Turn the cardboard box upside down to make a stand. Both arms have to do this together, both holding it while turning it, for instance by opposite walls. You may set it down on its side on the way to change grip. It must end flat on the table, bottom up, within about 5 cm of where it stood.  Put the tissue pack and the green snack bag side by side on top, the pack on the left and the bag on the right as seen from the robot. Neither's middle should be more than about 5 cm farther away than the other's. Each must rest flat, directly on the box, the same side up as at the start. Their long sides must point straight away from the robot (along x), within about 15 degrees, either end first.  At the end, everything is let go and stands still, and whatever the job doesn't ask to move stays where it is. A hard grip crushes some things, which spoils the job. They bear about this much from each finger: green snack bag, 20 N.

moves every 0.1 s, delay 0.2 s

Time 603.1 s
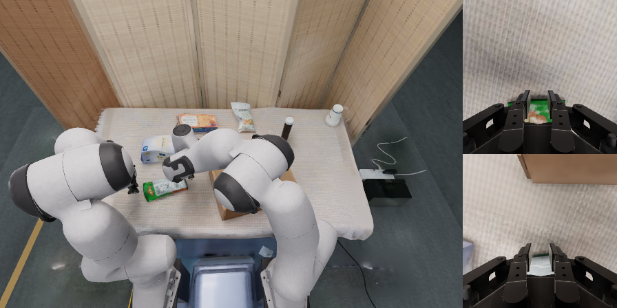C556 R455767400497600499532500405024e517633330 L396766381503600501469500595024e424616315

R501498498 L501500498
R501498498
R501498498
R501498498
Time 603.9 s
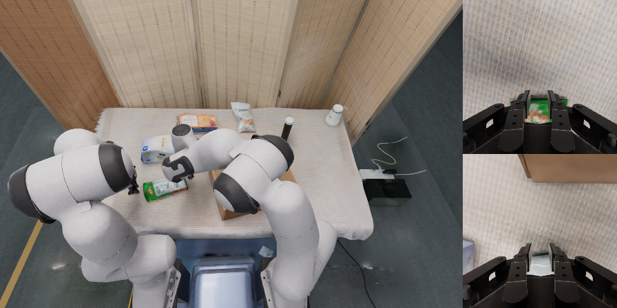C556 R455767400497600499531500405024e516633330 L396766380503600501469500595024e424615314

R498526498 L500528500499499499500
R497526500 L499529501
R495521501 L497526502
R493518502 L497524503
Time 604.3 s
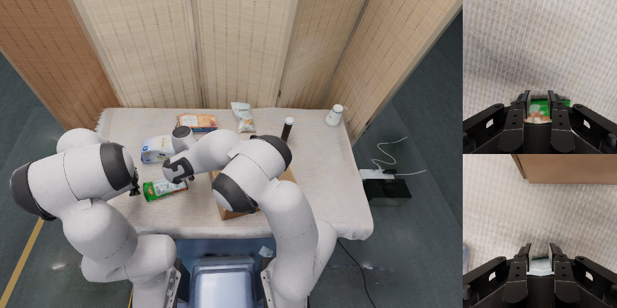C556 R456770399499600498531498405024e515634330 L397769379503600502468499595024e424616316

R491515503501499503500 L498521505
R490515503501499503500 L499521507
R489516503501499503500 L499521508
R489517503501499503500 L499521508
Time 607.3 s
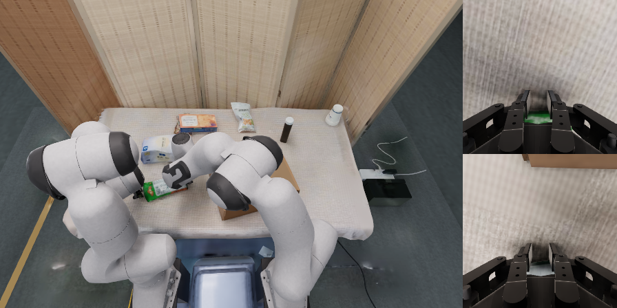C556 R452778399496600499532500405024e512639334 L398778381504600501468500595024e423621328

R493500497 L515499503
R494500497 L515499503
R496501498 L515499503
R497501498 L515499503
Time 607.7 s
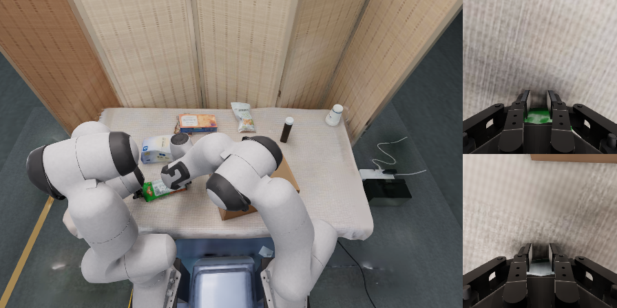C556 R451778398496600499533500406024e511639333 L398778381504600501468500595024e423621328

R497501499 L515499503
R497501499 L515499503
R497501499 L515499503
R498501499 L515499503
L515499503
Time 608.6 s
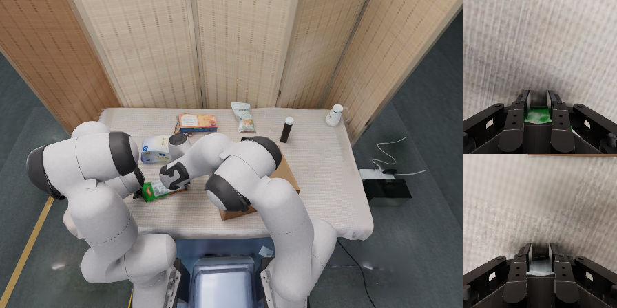C556 R450778397496600498532500405024e511639333 L398778381504600501468500595024e423621328

L515499503
R499500500 L516498504
R498500500 L517498504
R498499500 L517497504
R498498500 L517496504
R499488499 L517486504
R499478499 L517476504
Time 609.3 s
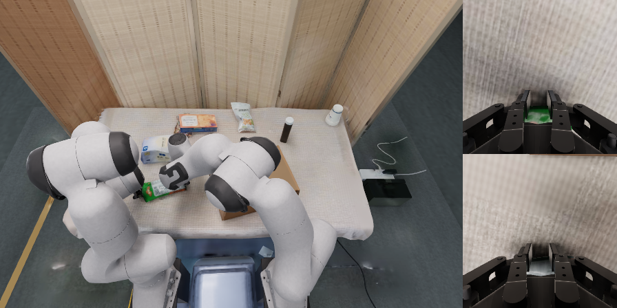C556 R449778398497600499532500405024e511640333 L398778381504600501468500595024e423621328

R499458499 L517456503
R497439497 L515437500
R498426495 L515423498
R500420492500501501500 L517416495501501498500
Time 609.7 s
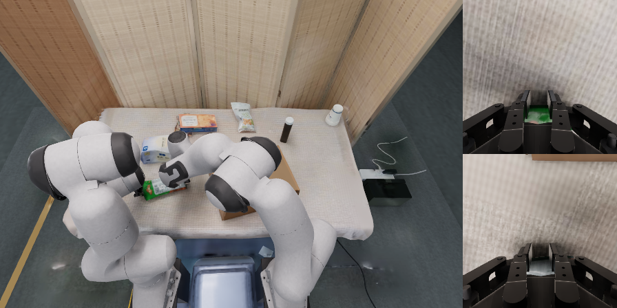C556 R450775399498600498531499405024e512638332 L398776383502600500468501595024e424620325

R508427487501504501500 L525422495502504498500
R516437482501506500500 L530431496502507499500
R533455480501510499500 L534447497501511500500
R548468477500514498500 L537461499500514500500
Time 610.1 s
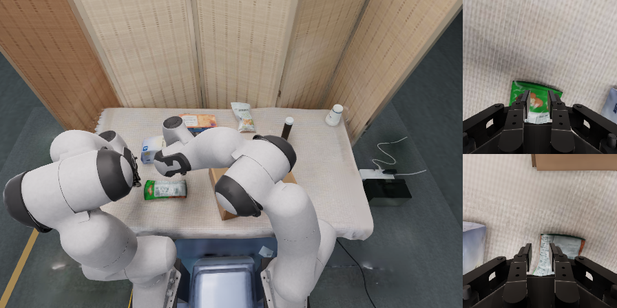C556 R448755400497600498528499404024e518630327 L401756386504600501471500596024e426614307

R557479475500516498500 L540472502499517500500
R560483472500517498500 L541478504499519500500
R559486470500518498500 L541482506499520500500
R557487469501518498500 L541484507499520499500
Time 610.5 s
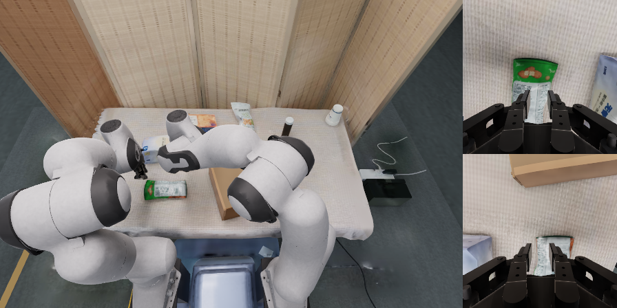C556 R456745398498600499514499401024e526623321 L411746389506600502484499599024e428612297

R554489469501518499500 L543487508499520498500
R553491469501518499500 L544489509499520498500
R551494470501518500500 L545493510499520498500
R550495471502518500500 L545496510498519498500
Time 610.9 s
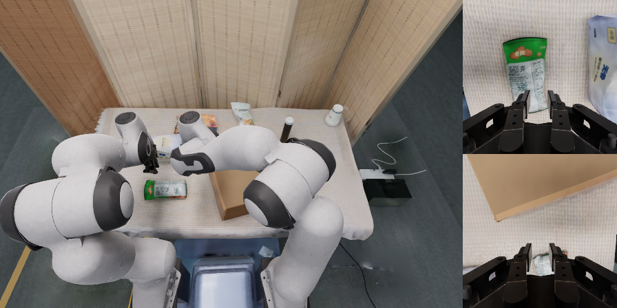C556 R470743393501600498493498400024e535619316 L423742394507600501505499600024e430612298

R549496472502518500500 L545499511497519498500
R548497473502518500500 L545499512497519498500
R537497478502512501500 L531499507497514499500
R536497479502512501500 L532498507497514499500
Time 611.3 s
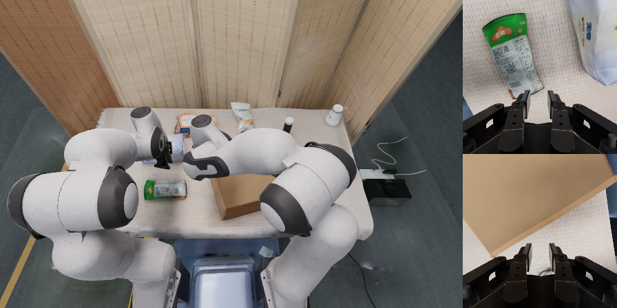C556 R482742388503600497473498404024e542615311 L437741399509600500526498597024e431612301

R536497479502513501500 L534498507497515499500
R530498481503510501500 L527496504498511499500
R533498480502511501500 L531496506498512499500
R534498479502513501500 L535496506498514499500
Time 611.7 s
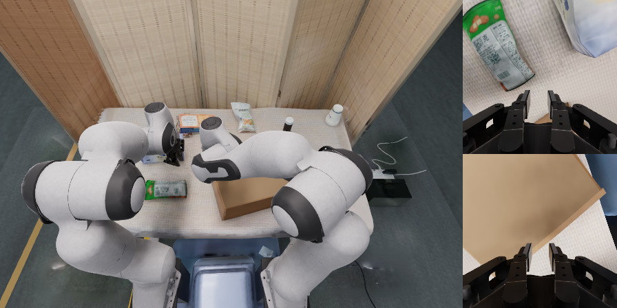C556 R490742385503600497458498409024e548614308 L447742403510600497540499592024e434613307

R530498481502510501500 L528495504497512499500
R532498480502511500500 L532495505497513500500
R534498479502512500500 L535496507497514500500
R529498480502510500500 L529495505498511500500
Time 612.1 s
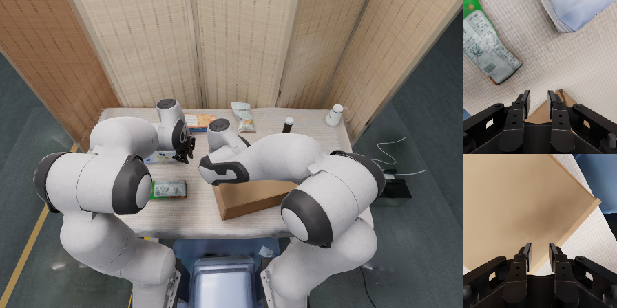C556 R497742383503600496447498415024e552613305 L457742407510599496552498585024e436614312

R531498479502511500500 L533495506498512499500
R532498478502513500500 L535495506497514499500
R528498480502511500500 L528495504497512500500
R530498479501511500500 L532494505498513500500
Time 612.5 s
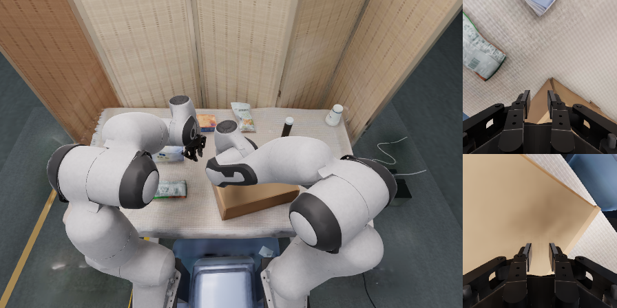C556 R503741381504600496436499423024e556612302 L468742410511599493563498578024e439616317

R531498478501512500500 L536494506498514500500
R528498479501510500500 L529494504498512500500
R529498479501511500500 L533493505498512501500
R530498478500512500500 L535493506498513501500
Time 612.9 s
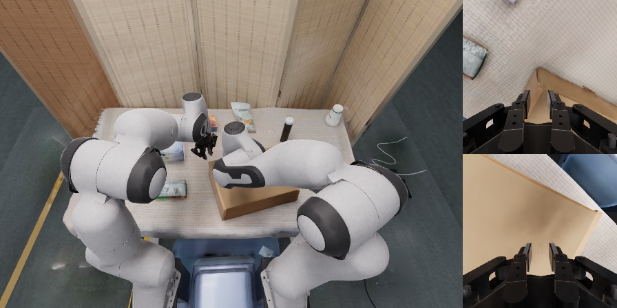C556 R509741379504600495426499433024e560612299 L479743412511599491573498568024e442618321

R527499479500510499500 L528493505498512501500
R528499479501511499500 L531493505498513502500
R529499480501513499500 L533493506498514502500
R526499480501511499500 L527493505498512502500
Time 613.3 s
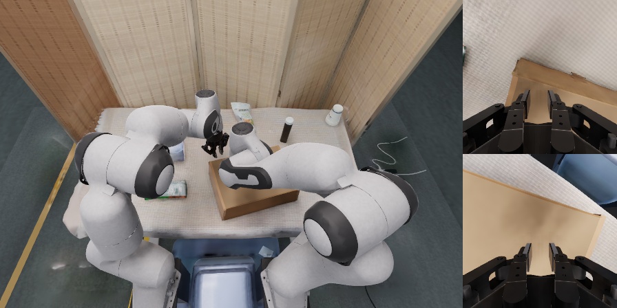C556 R515741377503600493418499443024e562612296 L490743415511599488581498558024e445621326

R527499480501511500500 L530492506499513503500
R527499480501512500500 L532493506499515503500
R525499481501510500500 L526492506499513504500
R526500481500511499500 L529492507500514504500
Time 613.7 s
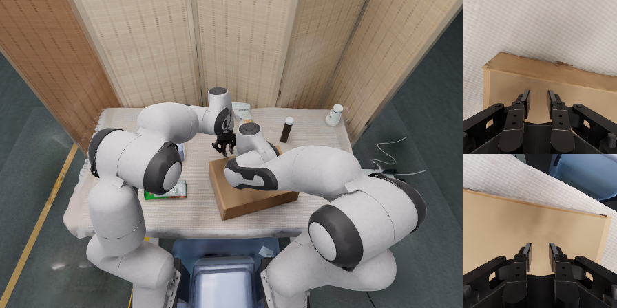C556 R521741376503600492410499455024e565612293 L502743416512598485588497547024e449624331

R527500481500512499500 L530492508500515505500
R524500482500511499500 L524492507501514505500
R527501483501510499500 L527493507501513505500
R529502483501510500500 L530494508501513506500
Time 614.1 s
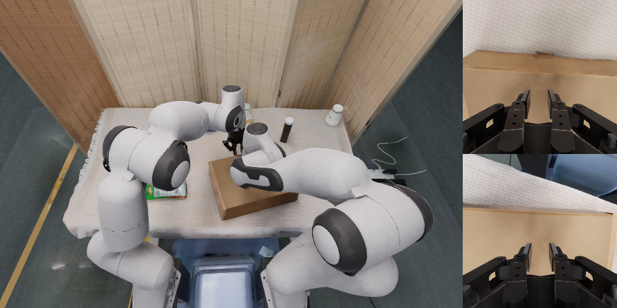C556 R526741375502600491405499468024e566612291 L514743417511598482594496535024e453628336

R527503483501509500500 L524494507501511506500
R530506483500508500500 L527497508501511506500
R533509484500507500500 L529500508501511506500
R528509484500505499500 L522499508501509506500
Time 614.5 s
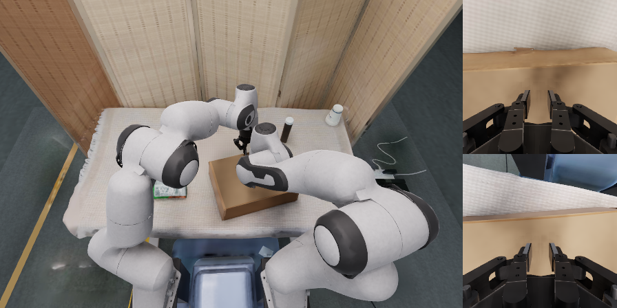C556 R532741375502599490402499479024e567613289 L526744418510597479597495524024e458633340

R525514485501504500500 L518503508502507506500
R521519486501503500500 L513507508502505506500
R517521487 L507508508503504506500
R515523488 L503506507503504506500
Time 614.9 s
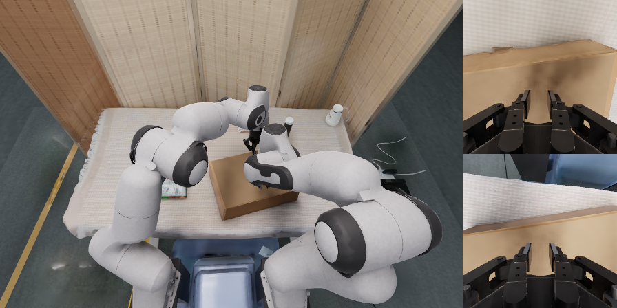C556 R540743374501599488401499487024e567613288 L536747419509597477599495516024e463639345

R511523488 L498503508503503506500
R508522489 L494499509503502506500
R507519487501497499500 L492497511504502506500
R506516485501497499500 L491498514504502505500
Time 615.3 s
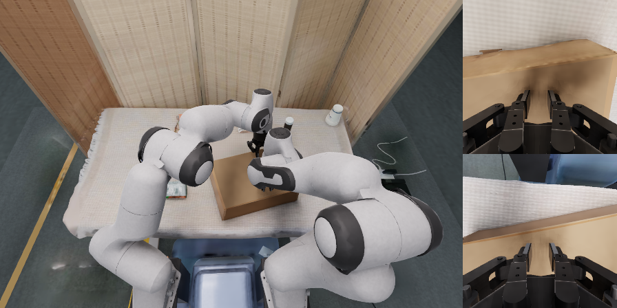C556 R543747373500599488400499490024e567613289 L540752419508597476599496514024e466644348

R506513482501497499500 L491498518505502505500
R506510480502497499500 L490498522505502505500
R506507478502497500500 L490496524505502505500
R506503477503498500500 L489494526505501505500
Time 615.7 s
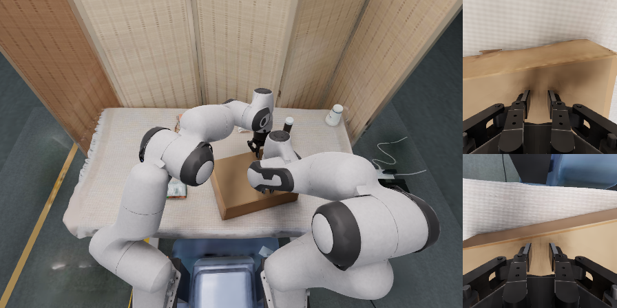C556 R543749372501599487401499490024e567612290 L540752420507597475599496514024e466645348

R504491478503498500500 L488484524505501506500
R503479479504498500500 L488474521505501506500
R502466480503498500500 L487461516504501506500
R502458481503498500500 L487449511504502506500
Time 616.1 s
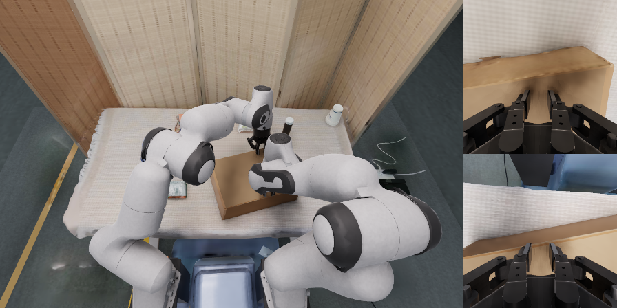C556 R544750369501599486401500490024e568613288 L540752424508597476599495514024e467647350

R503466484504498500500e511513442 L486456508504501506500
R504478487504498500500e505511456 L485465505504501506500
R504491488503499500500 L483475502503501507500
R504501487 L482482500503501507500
